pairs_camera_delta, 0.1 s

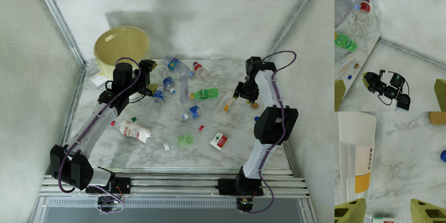R 374 -60 964, 3 44 90, 91 37 -21, 45. L -53 -152 815, 63 -44 63, 3 -80 -59, 87. Camera 953, 1 -48 -88

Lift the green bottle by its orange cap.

R: position x=-69 y=-19 z=+4 rotation rx=+5.0 ry=+10.0 rz=+18.9 grip=+1 | L: position x=+31 y=+43 z=+21 rotation rx=+13.4 ry=+7.0 rz=+11.9 grip=+1
